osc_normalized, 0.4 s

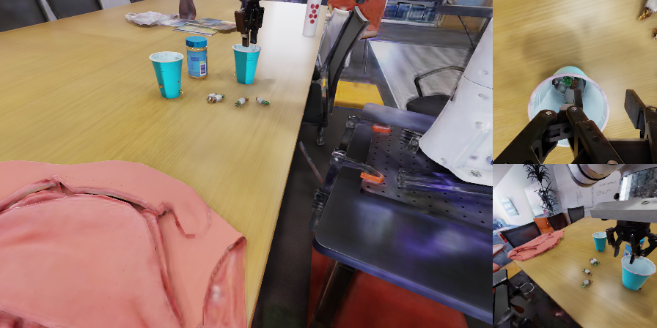R 575 -288 148, -5 1 -100, 9 100 1, 47. Camera 189 584 378, 31 -74 -60, -90 -43 5

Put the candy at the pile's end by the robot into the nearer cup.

[-0.203, 0.241, -0.107, -0.012, -0.038, -0.248, -0.06]
